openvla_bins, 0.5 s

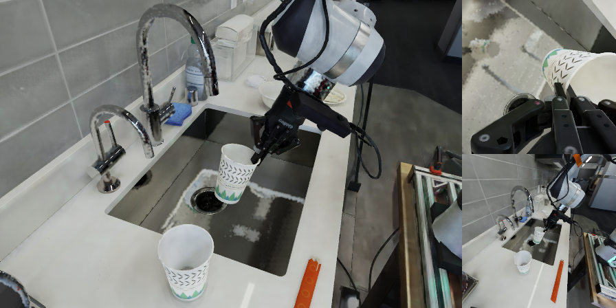R 58 11 677, -50 79 36, -84 -33 -44, 5. Camera 526, 5 -79 -61

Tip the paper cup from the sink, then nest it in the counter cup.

142 98 119 89 54 172 0
